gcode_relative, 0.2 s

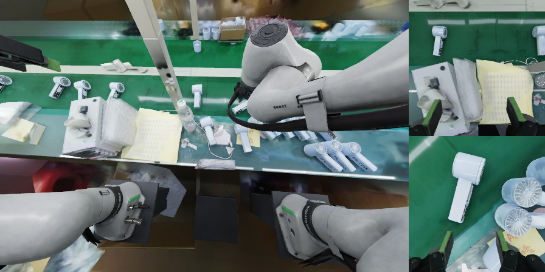R 463 -159 111, 19 -17 -97, -64 -76 1, 66. L 352 451 389, 48 1 -88, 3 -100 0, 91. Camera 108 7 597, 35 5 -94, 7 -100 -3

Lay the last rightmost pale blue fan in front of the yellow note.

T1 G91 G1 X19.2 Y0.7 Z-7.3 A-0.4 B-1.9 C-6.7 S65.3
